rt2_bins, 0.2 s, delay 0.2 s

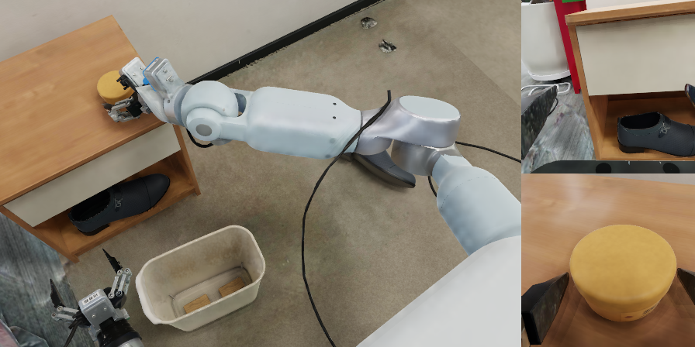R 763 11 461, 82 32 -47, 36 -93 0, 90. L 496 247 395, 100 3 -6, 3 -100 -8, 101. Camera 121 86 1202, 37 -26 -89, -56 -83 0

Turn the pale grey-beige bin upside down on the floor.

0 117 122 156 129 129 128 9 128 128 128 128 128 128 0
